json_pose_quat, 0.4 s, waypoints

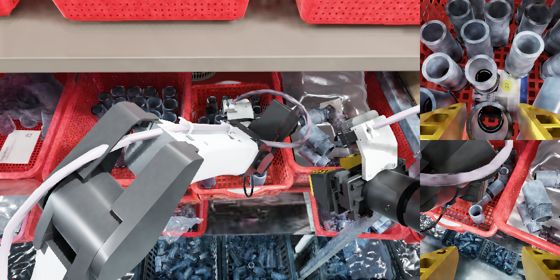R 282 -201 214, 71 33 -63, 41 -91 -2, 50. L 447 -64 57, 68 13 -72, 16 -99 -3, 42. Camera 52 -5 617, 58 -1 -81, -1 -100 0
{"right": {"position": [0.282, -0.201, 0.214], "rotation": [0.099, -0.882, -0.186, -0.421], "gripper": 0.050}, "left": {"position": [0.447, -0.064, 0.057], "rotation": [0.042, -0.925, -0.071, -0.370], "gripper": 0.042}}

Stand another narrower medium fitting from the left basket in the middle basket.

{"right": {"position": [0.282, -0.200, 0.214], "rotation": [0.100, -0.882, -0.186, -0.421]}, "left": {"position": [0.453, -0.068, 0.103], "rotation": [0.028, -0.922, -0.073, -0.380]}}
